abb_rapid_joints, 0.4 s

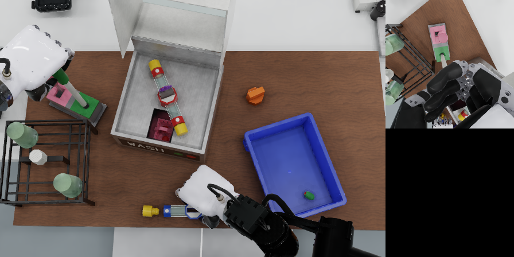R joints 23 -12 25 106 -128 38 -28, 235 29 49, -37 37 -85, 70 71 1, 35, tips -56 110 186, -63 170 204, -63 120 151, -83 124 141, -103 129 132. L joints -39 55 -49 -99 123 -27 -5, 451 267 250, 7 -15 -99, 83 -55 14, 18, tips 36 117 188, 39 173 198, 43 127 147, 64 131 139, 85 135 132. Camera 159 4 976, 26 3 -96, 2 -100 -3
T_ROB_R: MoveAbsJ [22.6,-11.6,25.5,105.9,-128.0,37.8,-27.9], vmax, fine, tool0;
T_ROB_R: g_MoveTo 35.4;
T_ROB_R: Set_thumb [-56.0,110.4,186.2];
T_ROB_R: Set_index [-62.5,169.7,203.8];
T_ROB_R: Set_middle [-63.1,119.7,150.6];
T_ROB_R: Set_ring [-83.3,124.4,140.8];
T_ROB_R: Set_little [-103.3,129.4,131.8];
T_ROB_L: MoveAbsJ [-38.9,55.0,-49.3,-98.5,122.8,-26.8,-5.3], vmax, fine, tool0;
T_ROB_L: g_MoveTo 17.9;
T_ROB_L: Set_thumb [36.1,117.2,187.6];
T_ROB_L: Set_index [38.7,173.0,198.0];
T_ROB_L: Set_middle [43.0,126.7,146.6];
T_ROB_L: Set_ring [64.4,131.5,139.5];
T_ROB_L: Set_little [85.4,135.1,132.3];

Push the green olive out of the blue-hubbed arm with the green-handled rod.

T_ROB_R: MoveAbsJ [22.6,-11.6,25.4,105.7,-127.9,38.1,-28.0], vmax, fine, tool0;
T_ROB_R: g_MoveTo 0.0;
T_ROB_R: Set_thumb [-56.1,110.0,186.4];
T_ROB_R: Set_index [-62.6,169.6,203.8];
T_ROB_L: MoveAbsJ [-37.9,54.3,-48.6,-98.2,123.7,-25.6,-4.9], vmax, fine, tool0;
T_ROB_L: g_MoveTo 0.0;
T_ROB_L: Set_thumb [36.0,116.9,187.6];
